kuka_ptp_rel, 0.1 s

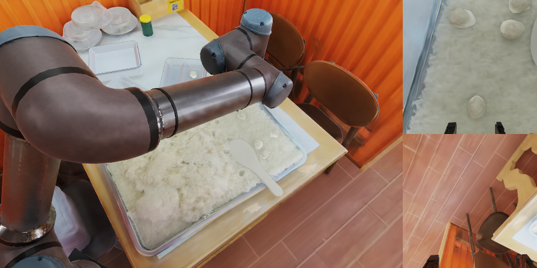R joints 46 -126 109 -95 -71 -42, 377 -365 428, 48 -1 -88, -3 100 -3, 88. L joints 66 -57 78 -111 -91 -94, 690 140 113, -1 0 -100, -94 34 1, 45. Camera 128 13 795, 48 24 -84, 44 -90 0

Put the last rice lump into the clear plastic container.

L: PTP_REL {A1 0.05, A2 -0.02, A3 0.03, A4 -0.05, A5 0.00, A6 -0.20}
L: GRIP(45.1)
